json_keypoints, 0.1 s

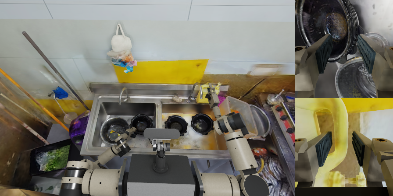R 726 -407 227, 100 5 -3, 3 -5 100, 29. L 451 193 -88, 51 -24 -82, -72 40 -57, 35. Camera -103 46 1269, 56 3 -83, 4 -100 -1
{"right": {"points": [605.7, -412.5, 230.4, 724.7, -405.5, 202.4, 726.3, -408.1, 251.3]}, "left": {"points": [389.9, 222.0, 10.8, 431.6, 203.9, -103.6, 471.1, 181.9, -72.6]}}

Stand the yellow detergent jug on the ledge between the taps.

{"right": {"points": [609.9, -412.6, 230.5, 729.4, -406.5, 216.8, 730.0, -407.5, 236.8]}, "left": {"points": [390.1, 221.9, 11.1, 431.6, 204.0, -103.5, 471.5, 181.8, -72.2]}}
